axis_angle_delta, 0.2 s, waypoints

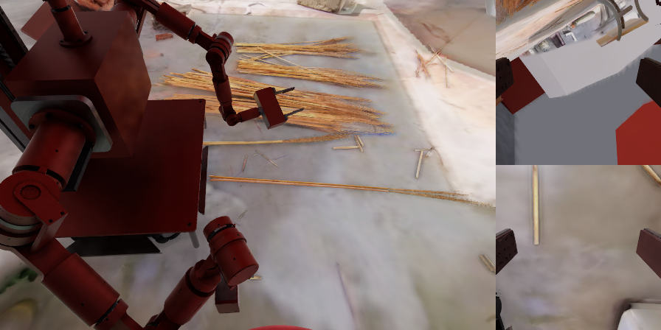R 322 -414 218, 3 -2 -100, 1 -100 2, 94. L 607 358 182, 92 39 1, -34 81 48, 94. Camera 352 -623 951, 3 63 -78, 100 -5 0

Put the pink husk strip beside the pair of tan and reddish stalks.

left position: 0.2 0.0 0.1; rotation: -0.74 -0.66 -0.08 0.4
